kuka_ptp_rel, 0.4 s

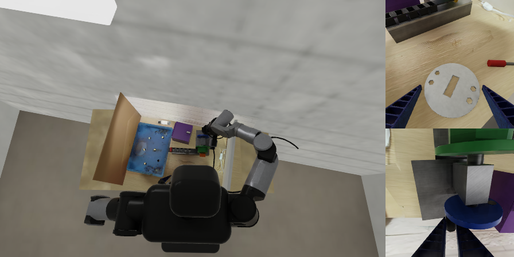R joints 94 -173 -86 -81 85 -52 -37, 433 -112 89, 0 16 -99, 2 99 16, 17. L joints -3 52 -92 -111 -80 52 -15, 132 82 10, 69 -51 -52, -60 -80 0, 103. Camera 66 -12 1362, 30 0 -95, 2 -100 1

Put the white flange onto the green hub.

R: GRIP(0.0)
L: PTP_REL {A1 -0.11, A2 -0.32, A3 -0.09, A4 0.46, A5 -0.15, A6 0.10, A7 -0.26}
L: GRIP(103.3)
